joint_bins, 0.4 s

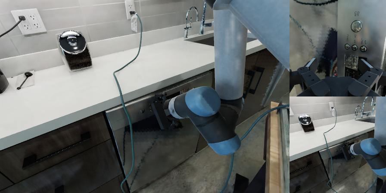R joints -183 -40 141 -237 -108 -74, 490 36 -117, 67 -33 -66, 59 -29 75, 85. Camera 236 441 285, 53 -65 -55, -81 -59 -9

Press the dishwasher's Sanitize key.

135 134 127 125 123 133 254
